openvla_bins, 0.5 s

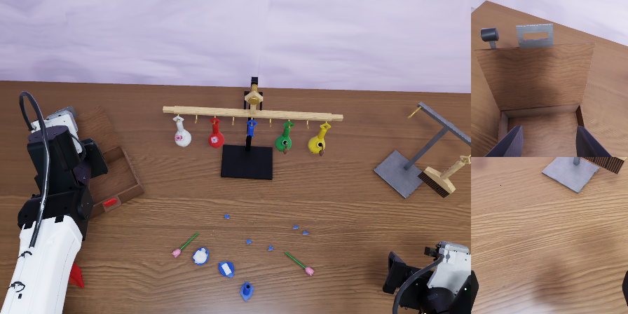R 347 203 654, 15 -37 92, 98 20 -8, 96. L -322 -15 704, -32 -39 86, 92 -34 19, 40. Camera 849, 2 -47 -88

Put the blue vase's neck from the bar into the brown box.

128 128 128 128 128 128 254 173 140 129 144 132 144 106
